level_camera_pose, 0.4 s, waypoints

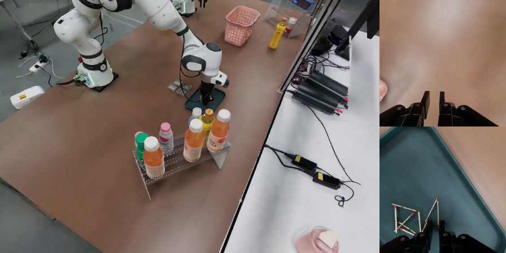R 141 868 813, 0 100 0, 40 0 -91, 13. L 117 592 1380, 0 100 -8, -99 -1 -13, 18. Camera 884, 5 81 59, 100 -6 0
R535717453500600500540500409013 L529648595500600492401499487018

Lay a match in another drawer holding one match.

R535716453500600500540500409000
